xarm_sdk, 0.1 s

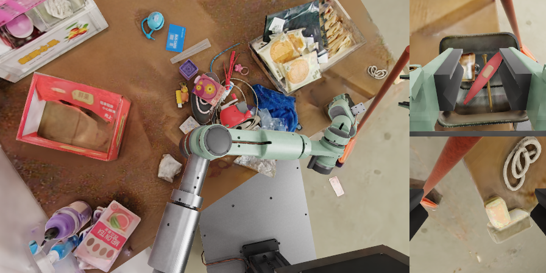R 396 -453 79, 27 -1 -96, 96 -2 27, 75. L 370 -267 63, 20 -60 -77, -95 -31 0, 30. Camera 352 299 960, 1 -10 -100, -17 -98 9
right.set_servo_cartesian([396.1, -453.0, 78.9, 164.5, 0.2, 88.9])
right.set_gripper_position(850)
left.set_servo_cartesian([370.0, -267.2, 62.8, 179.8, -39.3, -71.5])
left.set_gripper_position(341)

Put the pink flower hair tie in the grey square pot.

right.set_servo_cartesian([396.1, -453.0, 79.0, 164.4, 0.3, 88.8])
left.set_servo_cartesian([368.9, -261.8, 75.2, 179.9, -39.4, -71.6])
left.set_gripper_position(516)
